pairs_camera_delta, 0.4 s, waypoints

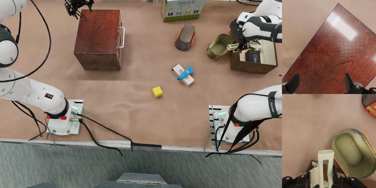R 577 -289 1030, 0 32 95, -18 -93 31, 40. L -324 -450 960, 0 34 94, 80 -57 20, 88. Camera 1080, 0 -34 -94

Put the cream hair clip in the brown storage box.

R: position x=+143 y=-99 z=+18 rotation rx=-1.3 ry=+3.1 rz=+8.6 grip=-40 | L: position x=+0 y=+0 z=+0 grip=+1
